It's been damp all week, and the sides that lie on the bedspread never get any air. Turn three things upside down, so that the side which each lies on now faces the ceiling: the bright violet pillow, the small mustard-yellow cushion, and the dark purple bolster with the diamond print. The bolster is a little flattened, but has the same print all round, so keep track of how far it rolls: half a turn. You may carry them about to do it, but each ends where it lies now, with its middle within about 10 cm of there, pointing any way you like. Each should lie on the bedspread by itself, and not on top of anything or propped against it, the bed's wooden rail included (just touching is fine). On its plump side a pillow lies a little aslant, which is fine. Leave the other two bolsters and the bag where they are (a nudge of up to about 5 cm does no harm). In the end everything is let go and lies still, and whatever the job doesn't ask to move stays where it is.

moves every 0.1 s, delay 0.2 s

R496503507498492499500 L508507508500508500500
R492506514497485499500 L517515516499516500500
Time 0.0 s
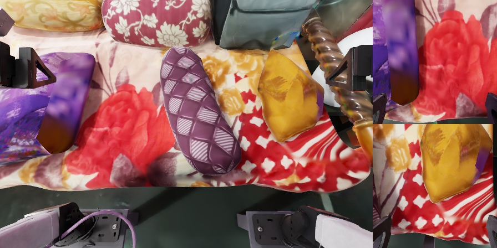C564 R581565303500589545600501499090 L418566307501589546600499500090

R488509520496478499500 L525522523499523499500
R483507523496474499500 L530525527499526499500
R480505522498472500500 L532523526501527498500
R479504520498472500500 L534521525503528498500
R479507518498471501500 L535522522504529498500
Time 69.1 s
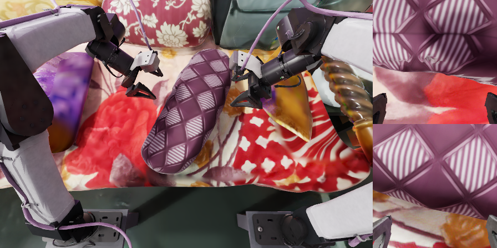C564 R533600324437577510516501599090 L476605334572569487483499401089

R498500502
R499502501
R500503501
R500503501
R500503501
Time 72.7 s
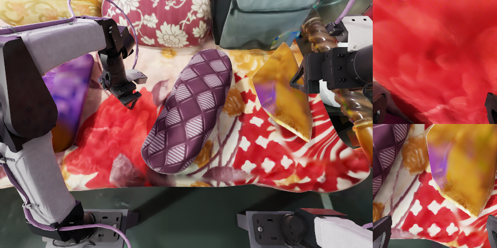C564 R568571307496589545600503504090 L440624333481598492575509434089

R514492496504511497500 L471488505513486526500
R512493498503508497500 L471487505515486526500
R511493498503506496500 L471485505516486526500
R510493498504506496500 L472483506517487526500
R508493499504504497500 L474480507518488526500
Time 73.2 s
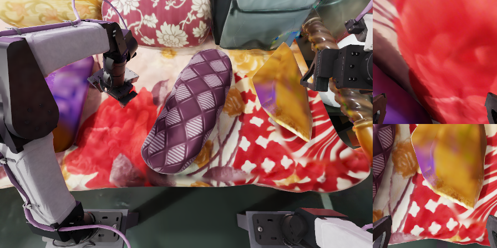C564 R572569305502589546599502490090 L431622334458591497580535452089

R505494499503503498500 L475479507519488526500
R503497501 L476477507520489526500
R501500503 L477475508521490526500
R500500503 L478473508521491525500
R500500503 L479472508522491525500
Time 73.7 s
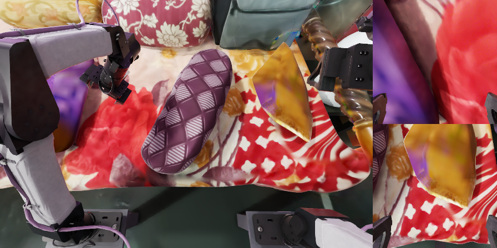C564 R574567304507588548599500486090 L424617336438579503575560473089

R499500503 L481472508522492525500
R499500502 L482473507522493525500
L483486506516495524500
L484499505510496523500
L485513504503497521500
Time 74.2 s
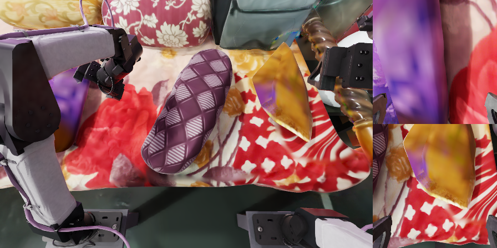C564 R574567305508587548599500485090 L418611338423563510563578497089

L486523503497498520500
L487523503495499518500
L491511503497500515500
L491505503498501513500
L491503503498501513500
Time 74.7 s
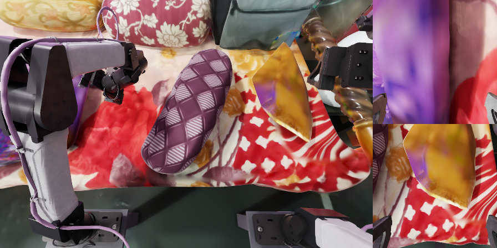C564 R574567305508587548599500485090 L415618338414551506551586502089

L490506502496501513500
L490508502495501513500
L490508501495501512500
L490506501495501512500
L491506501496502512500
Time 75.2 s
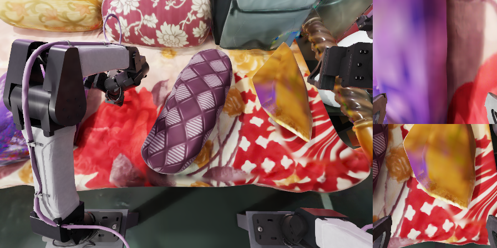C564 R574567305508587548599500485090 L414621339412547503547588502089

L491504501496502511500
L492502500496503511500
L493500501496503510500
L494499501497503510500
L494499501497503509500
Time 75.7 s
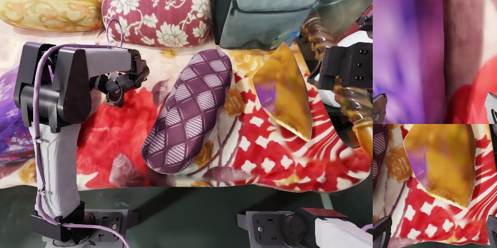C564 R574567305508587548599500485090 L412624339411545501545589501089

L494500501496503509500
L495499501497503508500
L496498501498503507500
L497496502500502504500
L498496501
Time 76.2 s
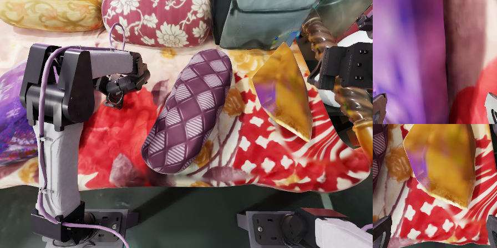C564 R574567305508587548599500485090 L411624339409540501540591498089

hold
hold
hold
hold
L492505499500500504500
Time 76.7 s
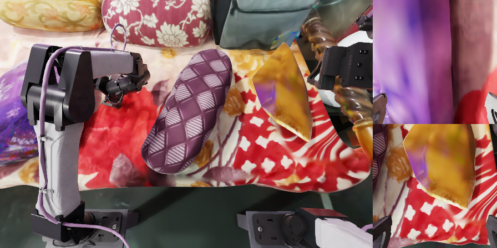C564 R574567305508587548599500485090 L411623339407537503537593498089

L485509500500500509500
L477510501501500510500
L474511502501500508500
L473507503502500505500
L474503506502501502500
L475499508503502501500
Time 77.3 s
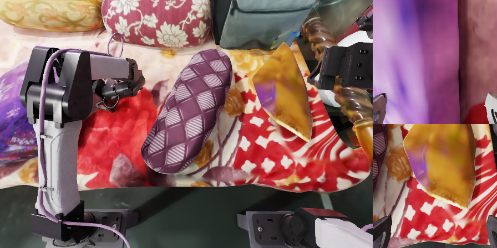C564 R574567305508587548599500485090 L403626338404529501529596496089

L477498509504502499500
L483498509504501499500
L486498511504501498500
L489498510504501499500
L487499508504501498500
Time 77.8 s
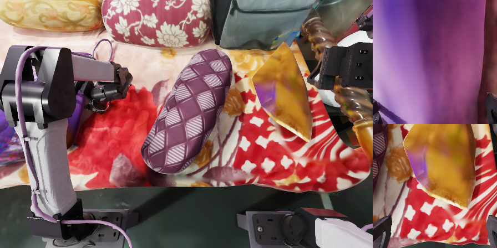C564 R574567305508587548599500485090 L394626337404527501526596494089

L485500507505500498500
L486500506505499497500
L487501505505498497483
L488501504504498496483
L490503503504498495473
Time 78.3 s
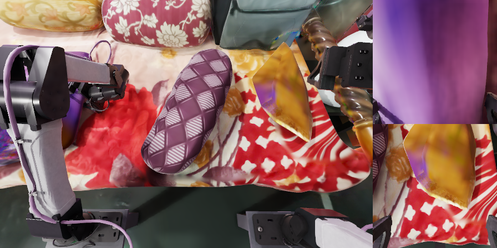C564 R574567305508587548599500485090 L391625339403524504524597493086

L491507502504498493481
L490508501504498492471
L489509499503498492480
L488510498502498491469
L488514498501498490477
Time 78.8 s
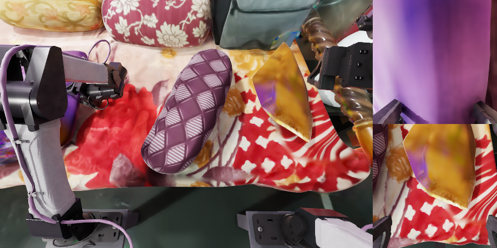C564 R574567305508587548599500485090 L390623341402519505519598495047

L490517497500498489464
L492521497500498487470
L494520497500498487474
L494520497500498487475
L494520497500498487476
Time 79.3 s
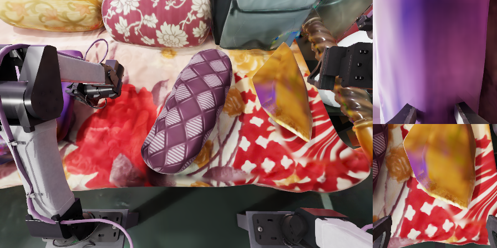C564 R574567305508587548599500485090 L388621341401516505516599497025

L494520497500498487476
L494520497500498487490
L494520497500498487490
L494520497500498487490
L494520497500498487490
L495520497500498487490
L496520497500499487490
L496520497500499487490
L496521498500499487490
L496504496500501489490
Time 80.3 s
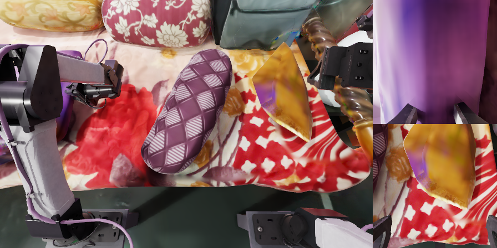C564 R574567305508587548599500485090 L388620341401516505516599497024

L497487494500503490490
L497472493500506492490
L498459496502508495490
L500448498505513500490
L500438500507517503479
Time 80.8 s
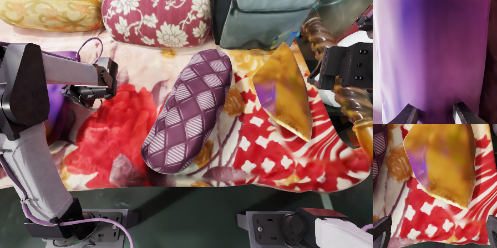C564 R574567305508587548599500485090 L386617337402520506520598495023

L501425500510520507479
L502410504515521511479
L503418512517515511490
L504427516519508510490
L501416511525507511490
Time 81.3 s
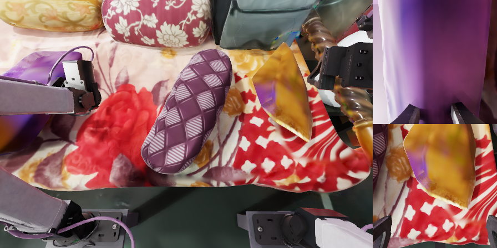C564 R574567305508587548599500485090 L385607329407526527523596484021

L499422504526504509490
L498424502527500508490
L497428506528496507490
L498415502532502507490
L499417501531502507490
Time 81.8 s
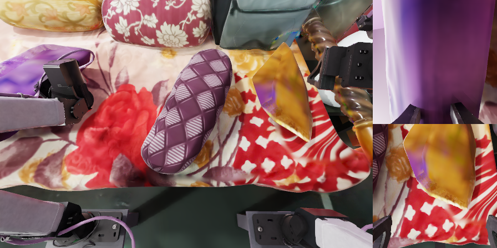C564 R574567305508587548599500485090 L386601330411524539517596479020

L499419502532501506490
L499424506532498506490
L499412501534504506490
L499415501533504506490
L499416501534502506490
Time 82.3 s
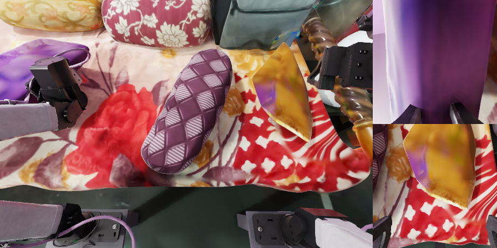C564 R574567305508587548599500485090 L385596329413522544514597479020

L500421505533499506490
L501409501535505506490
L501411500534505506490
L501412500535504506490
L501419503533501506490
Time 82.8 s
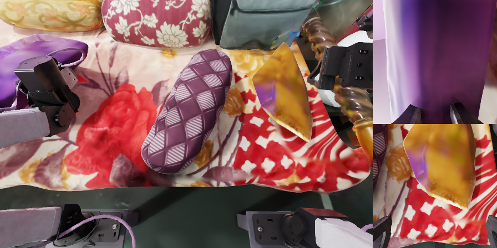C564 R574567305508587548599500485090 L385591327416521550513597481019

L502428505531500505490
L501410499534506506490
L501409499534506506490
L501413499534505506490
L502427501531502506490
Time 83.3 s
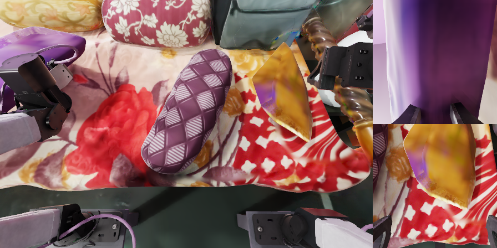C564 R574567305507587548599500485090 L384585326418519554512598484019

L502419498531508506490
L502421499531508506490
L503422499531507506490
L504426501530504506490
L505433503545503493490
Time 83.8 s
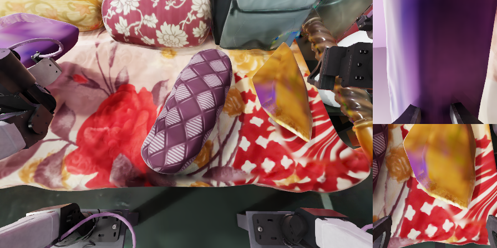C564 R574567305507587548599500485090 L383578324421515559511599489019

L505434503562502479490
L504432502576500467490
L503432502584499461490
L503432502588499458490
L503431502590499457490
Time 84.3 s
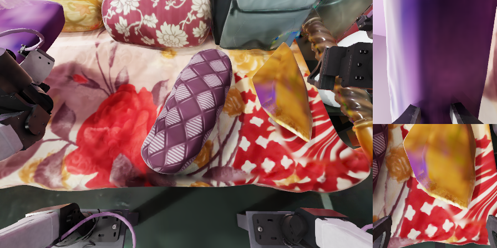C564 R574567305507587548599500485090 L384577324422516561532593517019

L503430502591499456490
L503431502592499455490
L507440506595502450490
L510450510592506450490
L511454511590507450490
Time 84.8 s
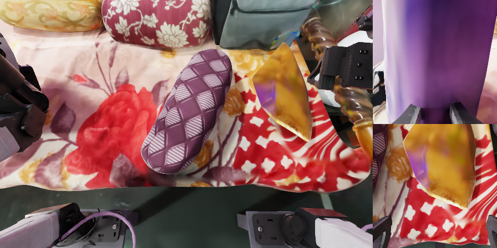C564 R574567305507587548599500485090 L381572322418509557556536575019

L513456514590509450490
L514456515589510452490
L514455516588510453490
L514452515587509454490
L512447512588506455490
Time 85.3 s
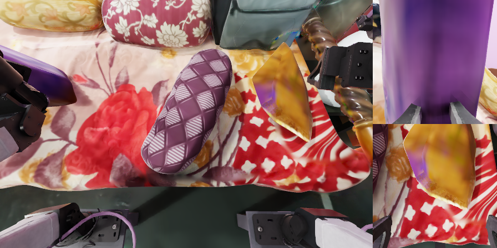C564 R574567305507587548599500485090 L380572321418510556541443571019

L509441508573503468490
L507437507558502482490
L506437506545502492490
L506436506539503498490
L506436506535503501490
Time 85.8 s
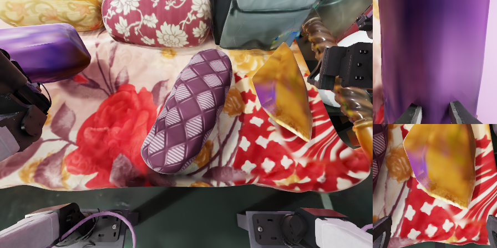C564 R574567305507587548599500485090 L382576323421515560505405531019

L506436506534503502490
L506436506532502503490
L505436505531502504490
L503437504530501504490
L500439502529500504490
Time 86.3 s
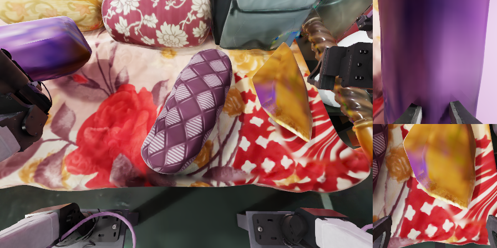C564 R574567305507587548599500485090 L383576323422515561501403525019

L499443501527500504490
L499451500524500504490
L499461499519500504490
L499472499515500503490
L500480499511500502490
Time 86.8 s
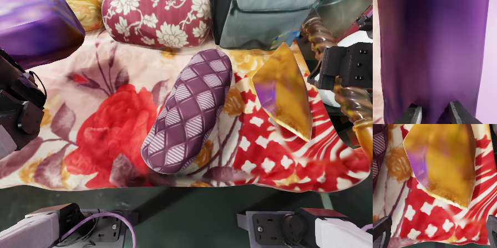C564 R574567305507587548599500485090 L384566325423505563503401511019

L500484500509500502490
L500487500507500502490
L500490500506500501490
L500492500505500501490
L500493500504500501490
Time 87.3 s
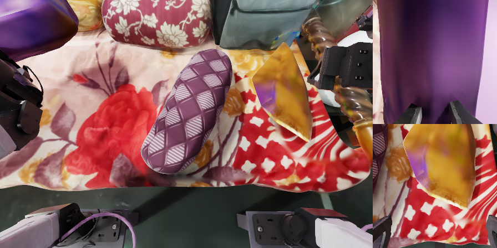C564 R574567305507587548599500485090 L384562325422499563504400503019

L500493500504500501490
L499507496504501500490
L497522492503501499490
L496535488502502498490
L495546486500502497490
L494549486500503497490
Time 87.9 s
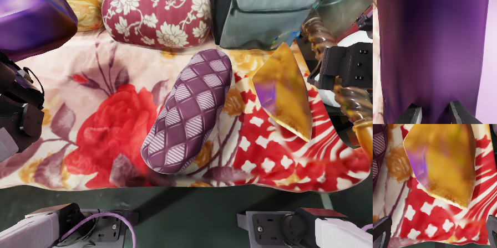C564 R574567305507587548599500485090 L384564323422498563504400502019

L496546488501503497490
L497544491502504496490
L499541493503504496490
L500534494505504496490
L500534495505503496490
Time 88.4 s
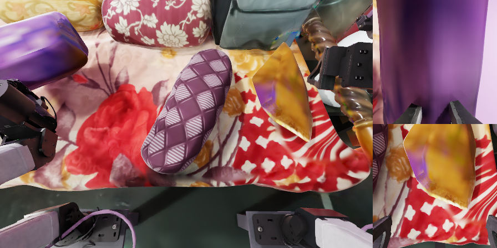C564 R574567305507587548599500485090 L381584318423506563500400510019

L500534496504501495490
L500527496505500496490
L500524494505500496490
L500521493505499497490
L499518493505499497490
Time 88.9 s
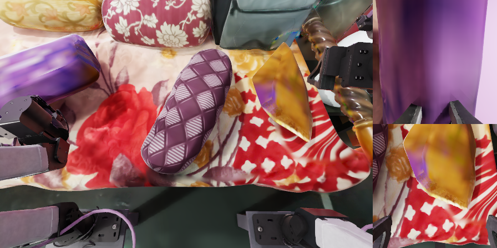C564 R574567305507587548599500485090 L381600318425514565495401515019

L499516492505499497490
L499513491504499497490
L500513490503499498490
L500514490502499498490
L500516489
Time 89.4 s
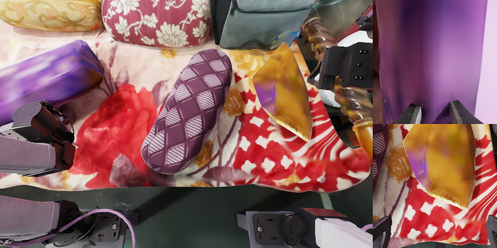C564 R574567305507587548599500485090 L381606319426515566492401513019

L500517489500499498490
L500518488498499498490
L500517488498499498490
L500516488497499498490
L500515487497499499490
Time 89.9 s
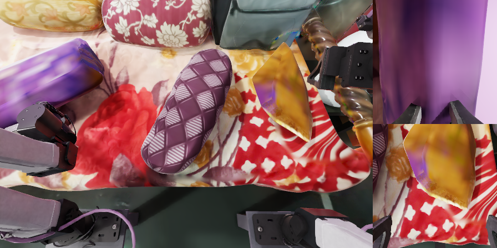C564 R574567305507587548599500485090 L381608319426514566490401510019

L501514487496499499490
L501514487496499499490
L501514487496499499490
L500513489496499499490
L500511492496499500490
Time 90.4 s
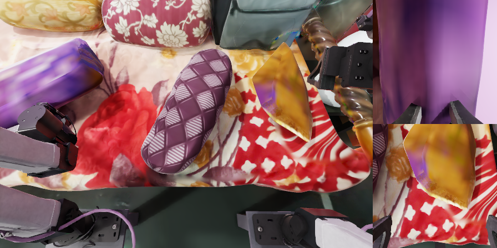C564 R574567305507587548599500485090 L381608318426514566489401508019

L500509494495500501490
L499508495495500501490
L499508496495500501490
L499508498495499500490
L500507498495499500490
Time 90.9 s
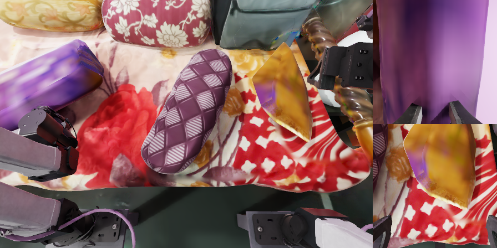C564 R574567305507587548599500485090 L381609317426514566488401507018

L500507498495499500490
L500507498495499500490
L500507498495499500490
L500507498495499500490
L500507498495499500490
L500507498495499500490
L500507498495499500490
L499506498495499500490
L499506498496499500490
L499507498496500500490
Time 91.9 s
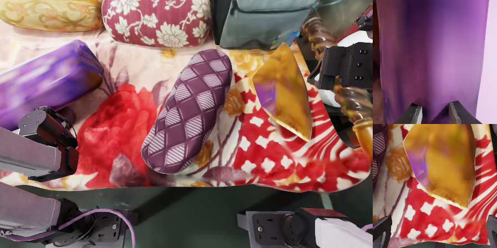C564 R574567305507587548599500485090 L381609317426514566488401508018

L499507498496500500490
L499507498496500500490
L499507498496500500490
L499507498496500500540
L500506498496500500540
L500505500499500499540
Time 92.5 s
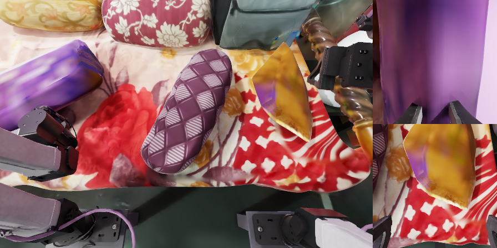C564 R574567305507587548599500485090 L381610316426514565489401509023

L503501504504502496533
L504499505506503496527
L504499505506503496511
L504499505506503496500
L503499504505502497500
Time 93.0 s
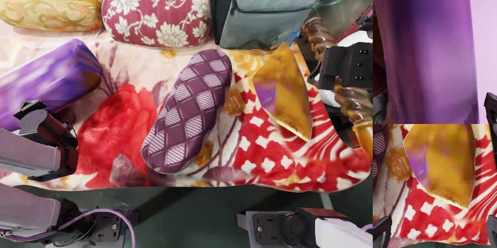C564 R574567305507587548599500485090 L380611315424517562492402516088

L502498503504502498500
L505498499502501498500
L508500495500500498500
L511501491498500498500
L513502488496500497500
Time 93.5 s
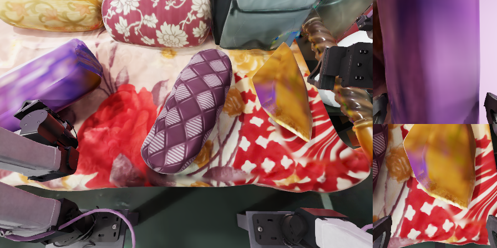C564 R574567305507587548599500485090 L381611316425517564488401512088

L517499482492501497500
L520497477488501496500
L523495473483502496500
L525500471477503496500
L519505472470505499500
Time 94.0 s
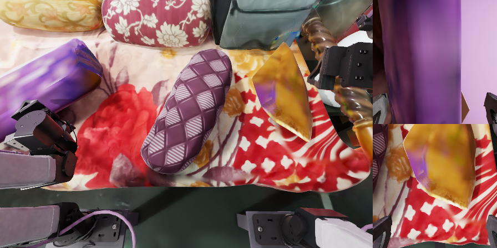C564 R574567305507587548599500485090 L387605313429518568485402511088

L513506477465507501500
L508501482464509504500
L509497485463512506500
L509494485464514506500
L507491485465515507500
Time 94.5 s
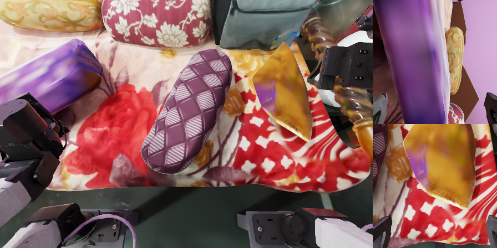C564 R574567305507587548599500485090 L394595308435531569486406530088

L507488484467515507500
L508486485468516507500
L509485486469516508500
L508484486470517509500
L508485487471517509500
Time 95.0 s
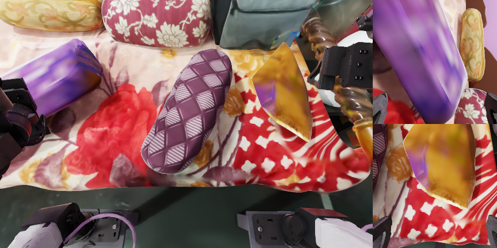C564 R574567305507587548599500485090 L396584306443548567500419558088

L507485486472517509500
L507483487473517509500
L507482487473518509500
L507481486473518509500
L507481486473518510500
